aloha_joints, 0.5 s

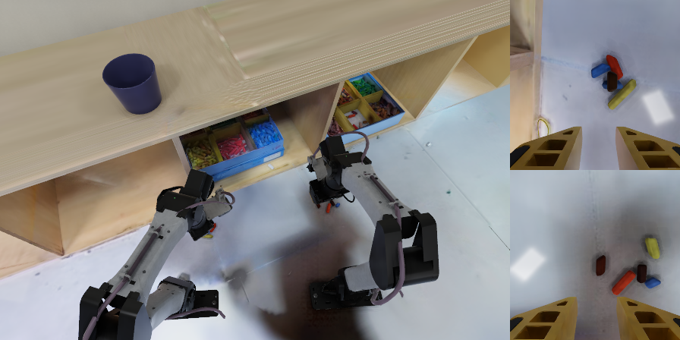R joints 6 85 58 -54 -1 -10, 277 -197 87, 15 5 -99, 27 -96 -1, 25. L joints -19 66 46 -58 -4 41, 209 174 100, 23 1 -97, -84 -51 -20, 21. Camera -99 31 913, 50 -3 -86, -6 -100 0
[-0.329, 1.155, 0.805, -1.009, -0.072, 0.720, 0.23, 0.102, 1.479, 1.007, -0.943, -0.026, -0.172, 0.27]

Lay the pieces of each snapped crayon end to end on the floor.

[-0.359, 1.309, 0.845, -0.997, -0.041, 0.872, 0.23, 0.129, 1.560, 1.005, -0.891, -0.025, -0.175, 0.27]
